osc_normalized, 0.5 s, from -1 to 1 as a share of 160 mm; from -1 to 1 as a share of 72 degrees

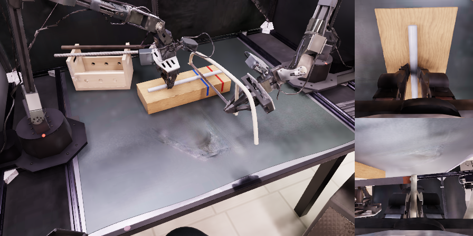R -134 -37 94, 10 91 -41, -99 15 8, 1. L 90 65 63, 0 -14 -99, 100 2 0, 13. Camera -619 305 596, 68 -26 -68, -36 -93 -1

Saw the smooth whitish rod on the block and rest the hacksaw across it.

[0.352, -0.027, -0.070, -0.024, -0.041, 0.029, 1.00, 0.000, 0.000, 0.000, 0.000, 0.000, 0.000, 1.00]
